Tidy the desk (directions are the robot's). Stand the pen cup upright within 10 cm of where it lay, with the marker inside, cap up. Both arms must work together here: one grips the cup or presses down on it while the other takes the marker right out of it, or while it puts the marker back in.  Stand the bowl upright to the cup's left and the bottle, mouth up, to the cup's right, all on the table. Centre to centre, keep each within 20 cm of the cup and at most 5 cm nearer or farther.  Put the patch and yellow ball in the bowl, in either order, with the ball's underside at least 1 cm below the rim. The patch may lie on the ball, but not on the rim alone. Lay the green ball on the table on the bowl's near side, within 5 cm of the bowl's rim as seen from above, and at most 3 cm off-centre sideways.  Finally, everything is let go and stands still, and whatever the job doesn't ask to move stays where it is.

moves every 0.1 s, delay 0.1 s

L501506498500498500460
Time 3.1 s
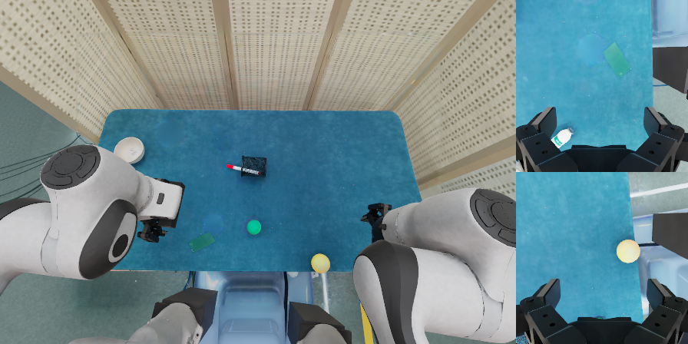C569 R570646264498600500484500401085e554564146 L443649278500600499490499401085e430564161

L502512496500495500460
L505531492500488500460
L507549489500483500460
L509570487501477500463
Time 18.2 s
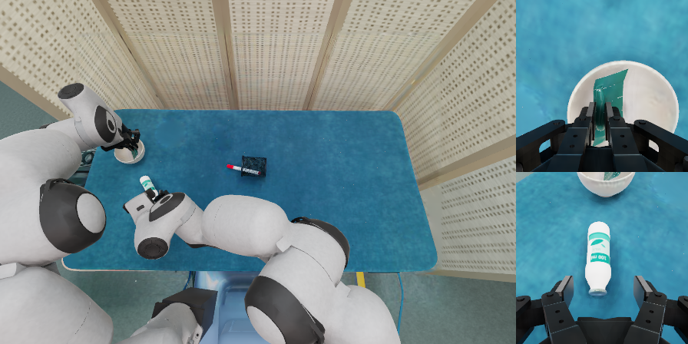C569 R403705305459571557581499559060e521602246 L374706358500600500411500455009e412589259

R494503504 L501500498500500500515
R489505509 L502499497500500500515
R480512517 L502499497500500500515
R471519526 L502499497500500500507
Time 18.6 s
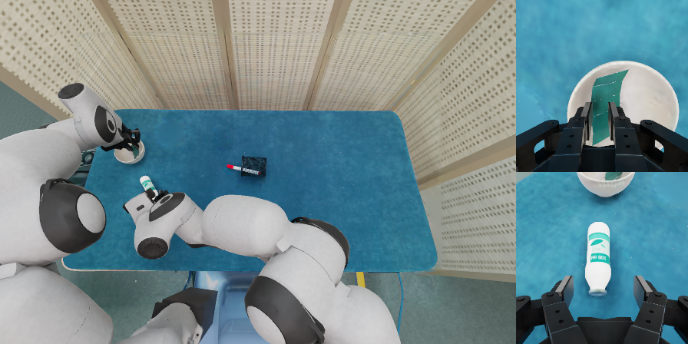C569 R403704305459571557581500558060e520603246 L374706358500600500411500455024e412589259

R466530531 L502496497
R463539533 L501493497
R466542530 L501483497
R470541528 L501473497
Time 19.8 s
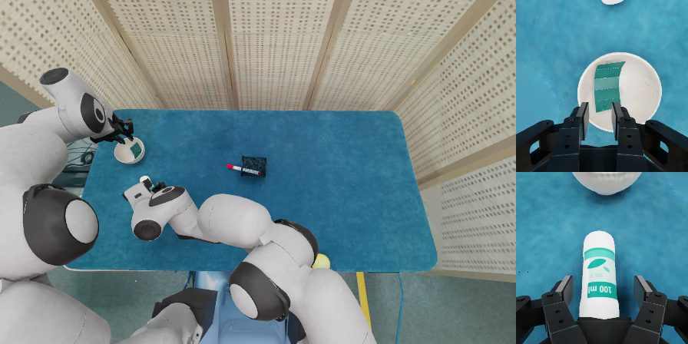C569 R393718317461572557582499557060e513623248 L374692360499600502411501454024e413583255

R493507502 L502496491
R493507502 L502496492
R493507503 L502495493
R494506503 L501495495
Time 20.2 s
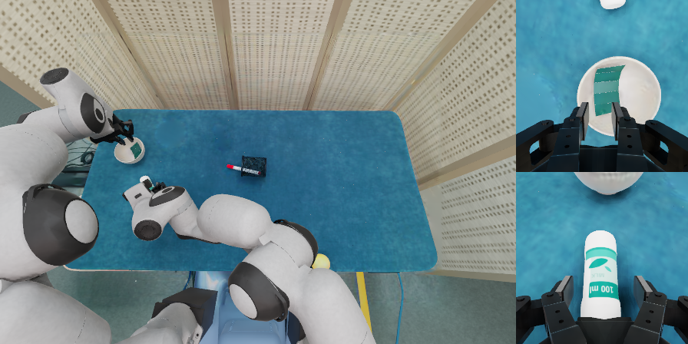C569 R393718317460572557582500558060e512624248 L374692358500600501411500454024e413583255

R496504503 L500496497
R498501502 L500498498
R499499502
R500498501
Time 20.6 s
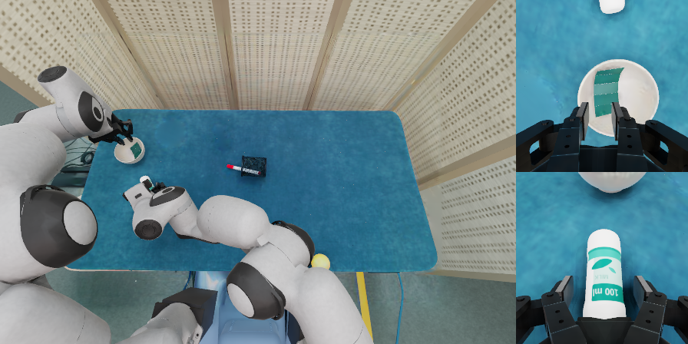C569 R391720317459572557581500558060e511626248 L374691358500600500411500454024e414583255

R500498500 L500501499
R501499499
R501499498
R501499498
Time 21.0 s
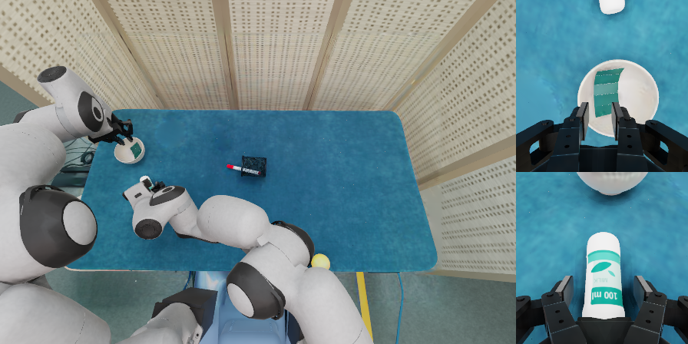C569 R391720318459571557581500559060e511627248 L374691358501600500411500454024e414583255

R501499498
R501499498
R501499499
R501499499
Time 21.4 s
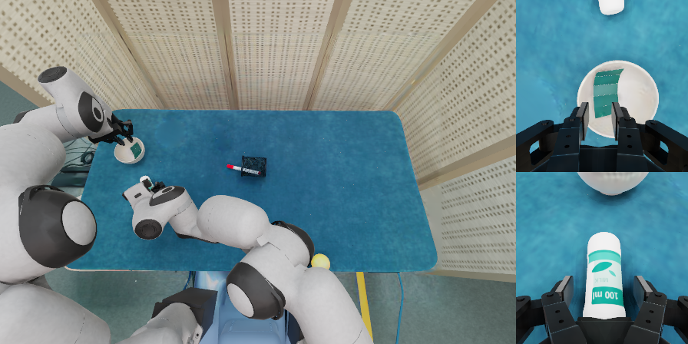C569 R391720318459571557581500559060e511627248 L374691357500600499411500454024e413583255

R502499499500500500460
R502499499500500500460
R502499499500500500460
R502498499500500500460
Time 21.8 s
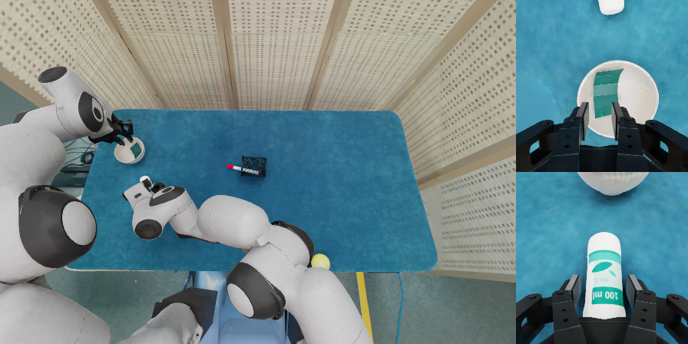C569 R391720318459571557581499559041e511627248 L374691357500600499411500454024e413583254

R502498499500500500464
R502498499500501500466
R502494499500501500466
R502491499500501500466
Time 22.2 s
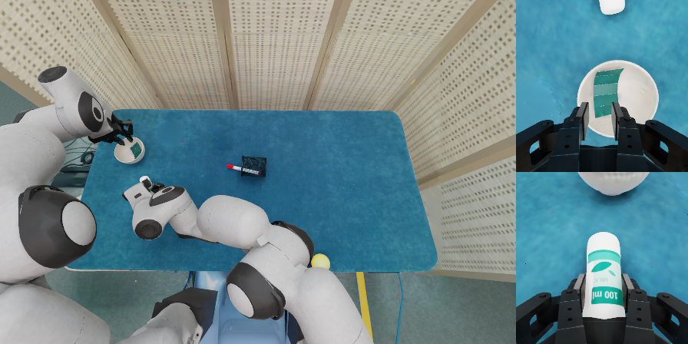C569 R391720318459571557581499559034e511626248 L374691357500600500411500454024e413583254

R504481500499500500490
R507471501499500499490
R519460501495497496490
R530452500491494493490
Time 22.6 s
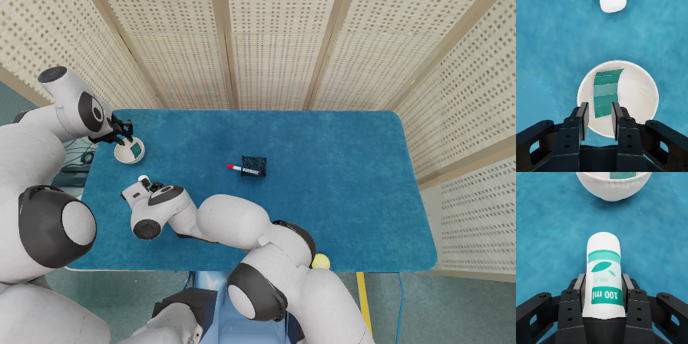C569 R391716318459571557581499559034e513623248 L374691357500600499411500454024e413583254

R549449500487490489490
R564450499484486486490
R577457497483484483490
R584464493483483481490
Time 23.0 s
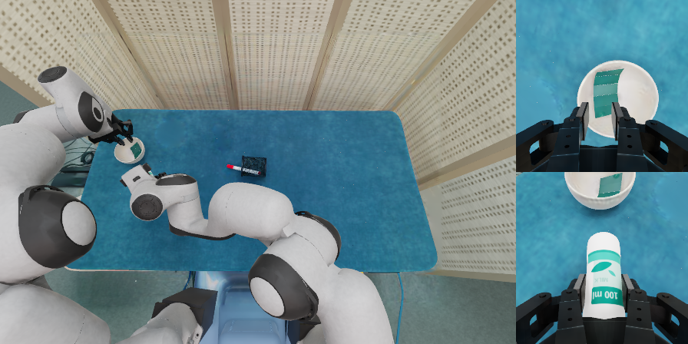C569 R403701321461580545575500566034e524611251 L374691357500600499411500454024e413583254

R586472489483482480490
R586476487483482480490
R585480487483482480490
R584482489483482480490
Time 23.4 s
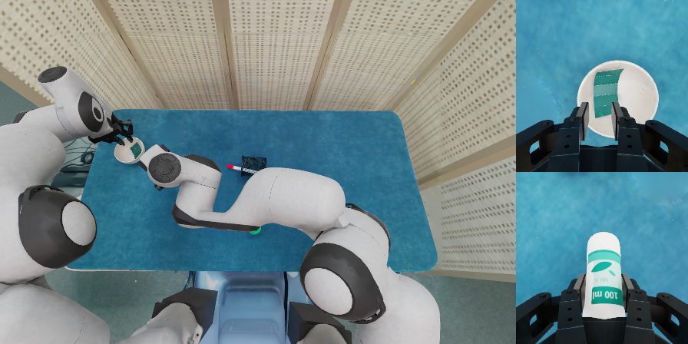C569 R431691322475594523563498578034e544599253 L374691357500600499411500454024e413583254

R583484491484482480490
R582485492485482481490
R582487493486482481490
R581488494486482481490
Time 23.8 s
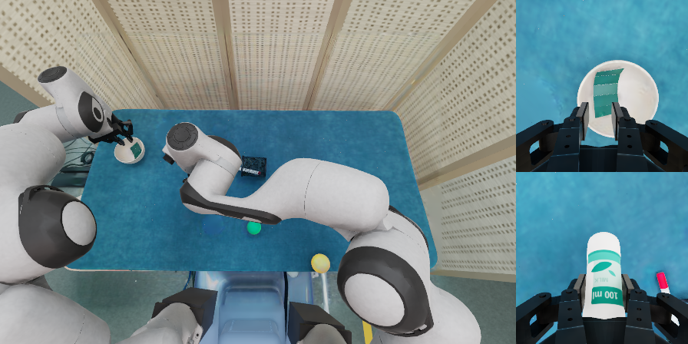C569 R455689322491599509551496586034e554593251 L374691357500600500411500454024e413583254

R581490494487482480490
R580491495487482480490
R579493496488483480490
R580495498489483480490
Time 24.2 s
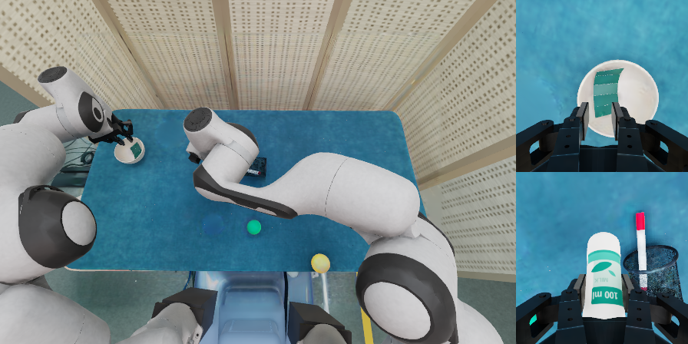C569 R481687323513599499535496594034e559589249 L374691357500600500411500454024e413583254

R581499500491483479490
R582502501492483478490
R583506503494482477490
R582509504494482477490
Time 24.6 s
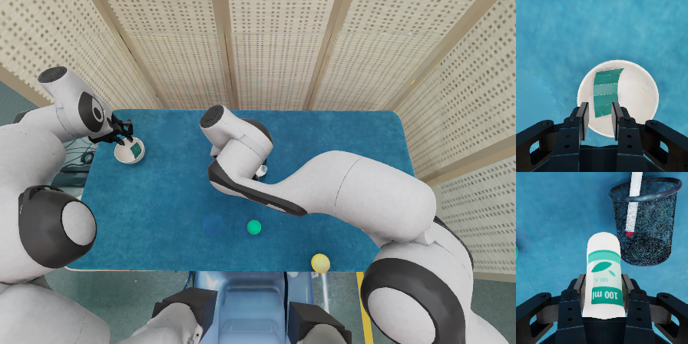C569 R505689324535593495520498598034e561587247 L374691357500600500411500454024e413583254

R580514507495482476490
R578518508496482476490
R569525506497484478490
R560530503497485479490
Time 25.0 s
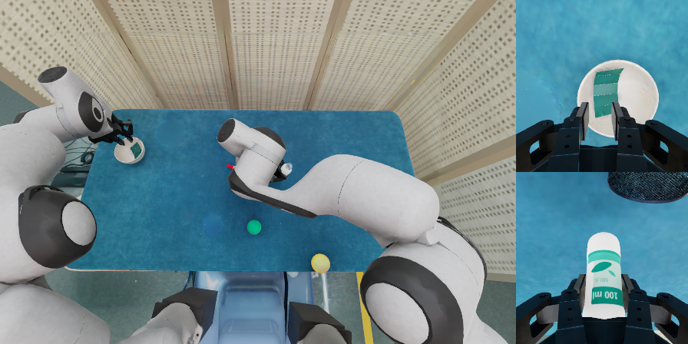C569 R531695327557582500503498600034e562586246 L374691357500600500411500454024e413583254

R540531501498488484490
R524532502498490489490
R507528503498493495490
R498523504499496498490
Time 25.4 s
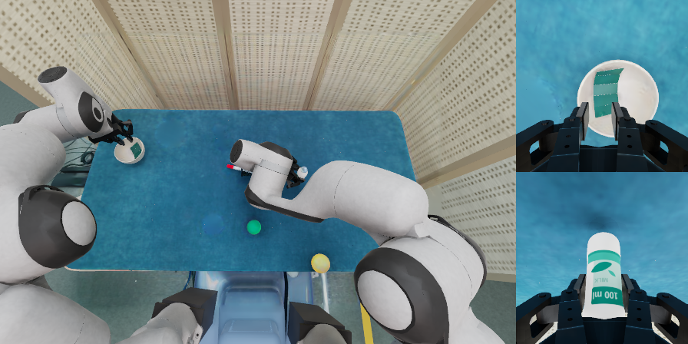C569 R546704327570571506492499600034e562588247 L374691357500600500411500454024e413583254

R495516500
R494511495
R495507496
R495505498
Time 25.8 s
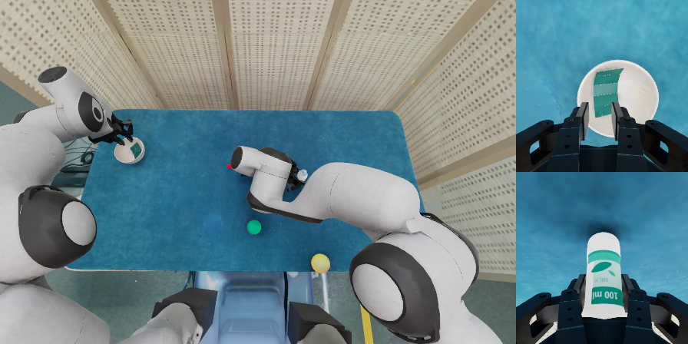C569 R547708326571570507490500599034e562590249 L374691357500600500411500454024e413583254

R496503501
R496502502
R496501503
R496501503
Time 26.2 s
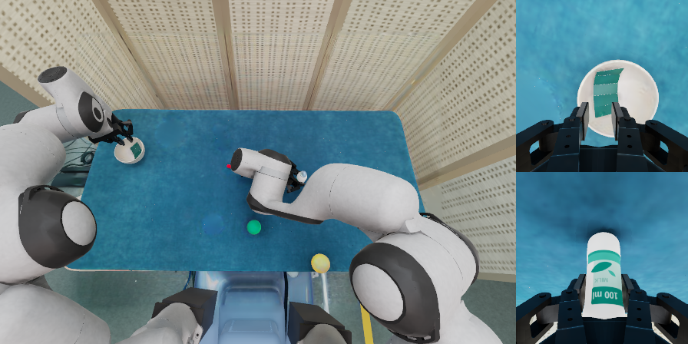C569 R546709325571570507490500599034e562590249 L374691357500600500411500454024e413583254

R497501502
R498500502
R499500502
R500499502
